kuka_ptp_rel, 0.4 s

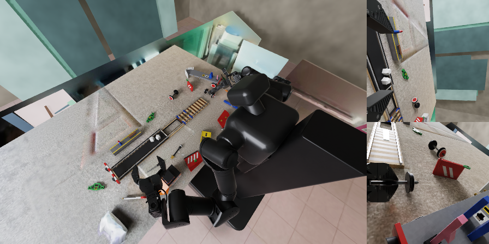R joints 9 -53 -13 -93 -93 60 10, 436 -330 28, 48 63 -61, 3 -71 -71, 8. L joints 28 7 77 -139 24 42 -78, 263 451 254, 89 -35 -28, -36 -93 0, 108. Camera -38 468 996, 38 -36 -85, -70 -71 -1

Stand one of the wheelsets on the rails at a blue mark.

R: PTP_REL {A1 0.41, A2 -0.44, A3 -1.70, A4 -1.15, A5 -2.49, A6 1.23, A7 -2.14}
R: GRIP(0.0)
